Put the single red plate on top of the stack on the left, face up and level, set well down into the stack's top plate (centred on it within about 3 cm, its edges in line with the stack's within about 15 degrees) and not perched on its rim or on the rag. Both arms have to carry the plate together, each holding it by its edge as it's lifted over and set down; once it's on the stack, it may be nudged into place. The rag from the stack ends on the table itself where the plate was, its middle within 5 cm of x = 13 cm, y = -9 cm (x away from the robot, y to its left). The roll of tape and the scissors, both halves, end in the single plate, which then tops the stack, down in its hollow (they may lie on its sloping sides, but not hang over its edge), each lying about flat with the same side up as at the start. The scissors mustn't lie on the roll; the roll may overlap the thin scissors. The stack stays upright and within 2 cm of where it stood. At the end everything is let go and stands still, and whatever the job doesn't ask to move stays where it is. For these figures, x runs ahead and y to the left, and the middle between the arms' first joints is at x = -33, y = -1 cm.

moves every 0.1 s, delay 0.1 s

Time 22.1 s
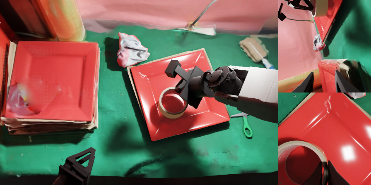C571 R532722334457587525549499587008e647643272 L472702286549540578475592468031e359632200

R502506500
R500502501500500500524
R498499501500500501524
R498498501500500501517
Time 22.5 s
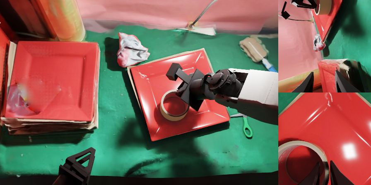C571 R532723334457587525549500587030e647644271 L472702286549540578475592468031e359632200

R498498501
R498498501
R498498501
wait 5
R500484500
R500468500
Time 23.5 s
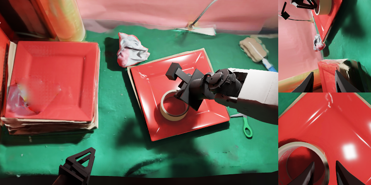C571 R532723334457587525549500587031e648643271 L472702286549540578475592468031e359632200

R510467496501505500500
R522473496503510500500
R535492488502515500500
R540507480500517500500
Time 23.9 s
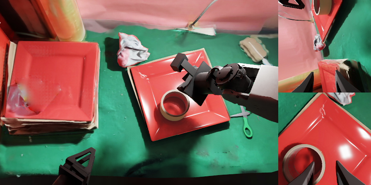C571 R539710333460585535562497578031e653640264 L472702286549540578475592468031e359632200

R529511482499512500500
R528507485500512501500
R530504487502515501500
R525502488501512501500
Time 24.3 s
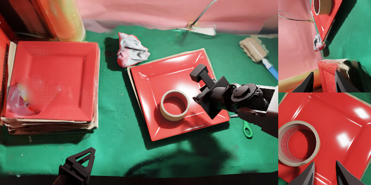C571 R548712328464583542574498567031e659639255 L472702286549540578475592468031e359632200

R529506486500512500500
R532506485502515501500
R525504486501512501500
R529506485500513500500
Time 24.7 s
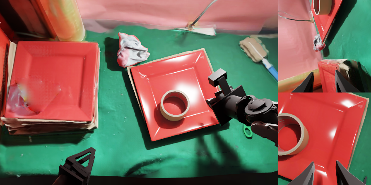C571 R558714323471582549585498553031e664637246 L472702286549540578475592468031e359632200

R532505486502515501500
R524504488501511501500
R530506485500513500500
R533505485501516500500
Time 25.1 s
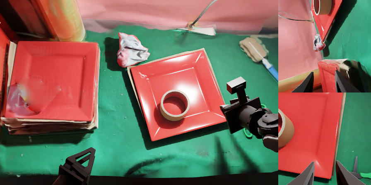C571 R568715320479580556593498536031e667633238 L472702286549540578475592468031e359632200

R524504486501512500500
R527509485500510500505
R528510487501511501505
R525510487501510500500
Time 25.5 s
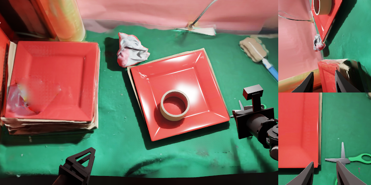C571 R577717316487578561598500520035e669630232 L472702286549540578475592468031e359632200

R521514489500506499500
R514514493
R510514494
R511512496499502499500
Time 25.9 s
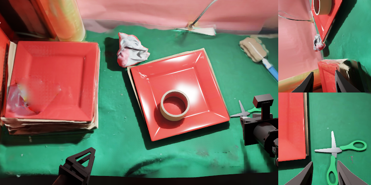C571 R583722312490578561599500515035e670629229 L472702286549540578475592468031e359632200

R509510497
R507508497
R507508496
R506507497
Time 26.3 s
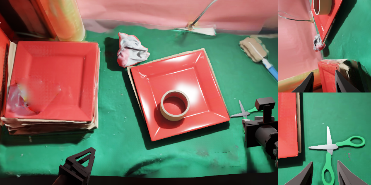C571 R585725311491579561599500514035e670629228 L472702286549540578475592468031e359632200

R507507497
R507506498
R506504498
R504502499
